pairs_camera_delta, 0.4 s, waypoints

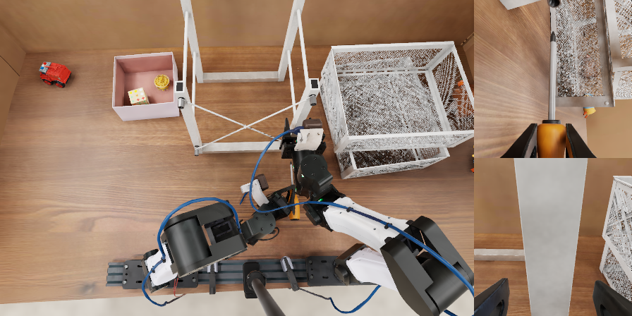R 161 -91 782, -2 -90 44, 100 -2 1, 59. L 152 90 845, 67 -57 47, 33 -33 -88, 20. Camera 893, 0 -34 -94

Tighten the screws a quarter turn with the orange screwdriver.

R: position x=-1 y=-3 z=-1 rotation rx=+0.3 ry=+0.1 rz=-0.2 grip=+1 | L: position x=+0 y=+0 z=+0 grip=-20
